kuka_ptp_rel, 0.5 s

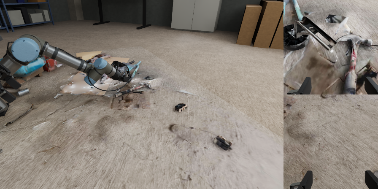R joints -72 -54 -112 -77 82 14, 378 -366 424, 48 0 -88, 3 -100 2, 88. L joints -91 -143 -72 -13 112 -28, 901 260 93, 65 35 -68, 54 -84 8, 87. Camera 561 -932 688, 33 80 -50, 93 -38 0

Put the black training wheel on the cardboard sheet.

L: PTP_REL {A1 0.91, A2 0.23, A3 5.38, A4 -10.87, A5 2.07, A6 -8.74}
L: GRIP(87.6)
